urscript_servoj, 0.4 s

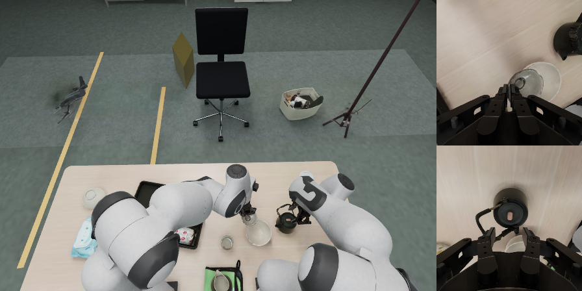R joints -14 -22 -15 -167 16 137 3, 284 -344 137, 0 31 -95, -100 -3 -2, 45. L joints -23 3 -25 -143 -15 148 -50, 301 -124 134, -9 -14 -99, -50 -85 17, 5. Camera -82 10 1206, 57 -3 -82, -4 -100 1
servoj([-0.2417, -0.3769, -0.2588, -2.9201, 0.2739, 2.3932, 0.0535]) # right
rq_move(120) # right
servoj([-0.4019, 0.0609, -0.4450, -2.4955, -0.2648, 2.5795, -0.8701]) # left
rq_move(241) # left

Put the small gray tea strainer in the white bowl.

servoj([-0.2392, -0.3691, -0.2551, -2.9208, 0.2741, 2.3950, 0.0873]) # right
servoj([-0.5073, 0.0726, -0.5065, -2.4700, -0.1092, 2.5768, -1.1894]) # left
rq_move(255) # left
